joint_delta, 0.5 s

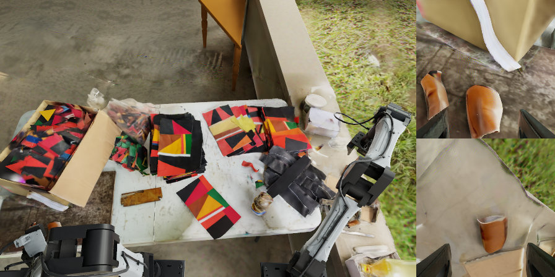R joints -34 144 145 -89 1 10, 398 -505 97, 1 -2 -100, -69 -72 1, 60. L joints 99 96 41 -7 59 57, 93 564 80, 81 38 -44, 43 -90 1, 55. Camera -122 45 970, 56 1 -83, 2 -100 0

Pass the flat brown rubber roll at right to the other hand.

R492519510478485490499 L500500500500500500501
